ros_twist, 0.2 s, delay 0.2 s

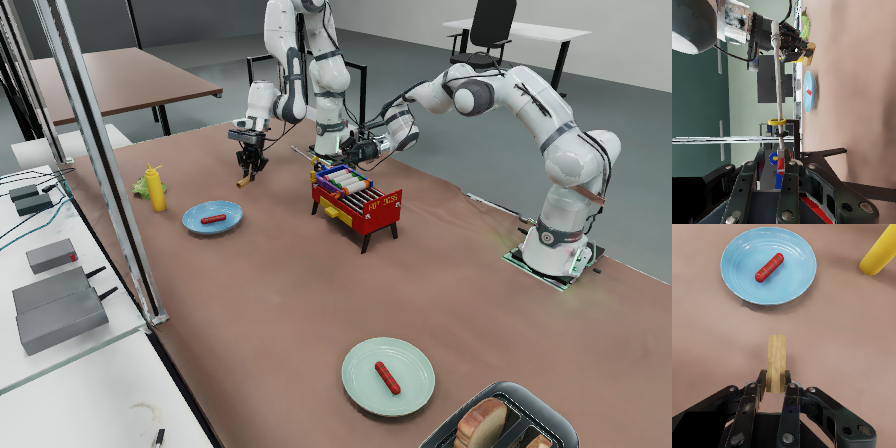R 467 -429 68, 35 13 -93, 38 -92 2, 24. L 244 -185 158, 100 -6 0, 0 0 -100, 24. Camera 1126 908 806, -53 -65 -55, -78 63 0

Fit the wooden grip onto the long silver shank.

right_twist: {linear: {x: -0.008, y: 0.019, z: 0.094}, angular: {x: 0.13, y: 0.02, z: -0.05}}
right_gripper: {position: 0.000}
left_twist: {linear: {x: 0.000, y: 0.000, z: 0.000}, angular: {x: 0.00, y: 0.00, z: 0.00}}
left_gripper: {position: 0.024}
